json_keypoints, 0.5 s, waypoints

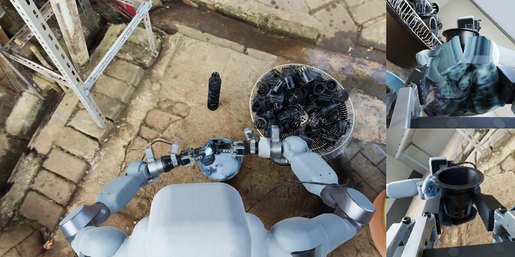R 406 -95 267, 9 98 -15, 62 -18 -76, 39. L 397 -52 259, 22 -97 13, -61 -4 79, 64. Camera -4 2 1545, 36 0 -93, -4 -100 -2
{"right": {"points": [394.8, -213.4, 285.3, 387.4, -90.1, 289.7, 424.2, -100.5, 244.6]}, "left": {"points": [370.8, 63.7, 243.8, 371.9, -53.8, 292.3, 422.9, -50.8, 225.7]}}

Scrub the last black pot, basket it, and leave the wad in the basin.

{"right": {"points": [388.6, -211.2, 279.6, 393.4, -91.3, 269.7, 406.0, -94.8, 254.5]}, "left": {"points": [384.0, 60.5, 256.2, 387.3, -56.9, 300.4, 431.7, -54.6, 242.0]}}
